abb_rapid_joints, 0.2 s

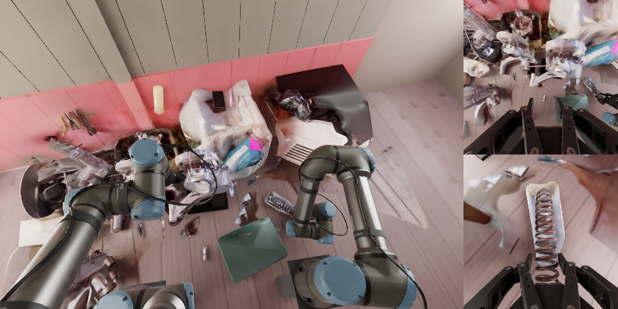R joints -102 -182 -118 40 105 -53, 351 -450 56, 25 21 -95, 66 -75 1, 59. L joints -91 -76 -132 -54 92 -11, 380 175 623, 17 3 -99, 17 -99 0, 51. Camera 15 -6 1387, 52 -7 -85, -14 -99 0
T_ROB_R: MoveAbsJ [-102.4,-181.7,-118.3,40.4,104.6,-52.8], vmax, fine, tool0;
T_ROB_R: g_MoveTo 59.3;
T_ROB_L: MoveAbsJ [-91.0,-75.9,-132.0,-54.0,92.5,-11.0], vmax, fine, tool0;
T_ROB_L: g_MoveTo 50.5;

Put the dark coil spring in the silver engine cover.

T_ROB_R: MoveAbsJ [-102.4,-181.8,-118.3,40.5,104.6,-52.9], vmax, fine, tool0;
T_ROB_R: g_MoveTo 58.9;
T_ROB_L: g_MoveTo 51.1;
